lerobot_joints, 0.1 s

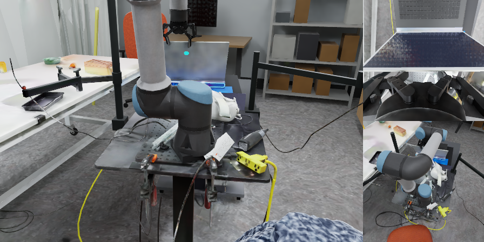R joints -210 -103 109 -97 -90 -6, 411 -85 301, 1 0 -100, -41 -91 -1, 85. Camera -928 379 534, 87 -31 -39, -34 -94 0
{"j1.pos": -210.3, "j2.pos": -102.6, "j3.pos": 109.1, "j4.pos": -96.7, "j5.pos": -89.8, "j6.pos": -6.2, "grip.pos": 100}

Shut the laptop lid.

{"j1.pos": -210.3, "j2.pos": -100.2, "j3.pos": 106.5, "j4.pos": -96.0, "j5.pos": -89.9, "j6.pos": -6.7, "grip.pos": 100}
